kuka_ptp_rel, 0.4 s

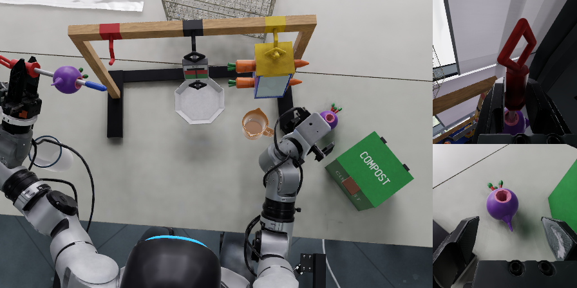R joints -37 -5 -10 1 32 43 -64, 363 -253 42, 56 -63 -54, -73 -68 2, 72. L joints -48 43 59 51 -94 77 -24, 357 312 287, 73 -29 62, -57 24 79, 18. Camera 86 -43 927, 24 2 -97, 10 -100 0

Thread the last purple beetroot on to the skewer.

R: PTP_REL {A1 0.37, A2 -0.21, A3 0.10, A4 -0.23, A5 0.30, A6 -0.05, A7 0.08}
R: GRIP(72.6)
L: GRIP(0.6)
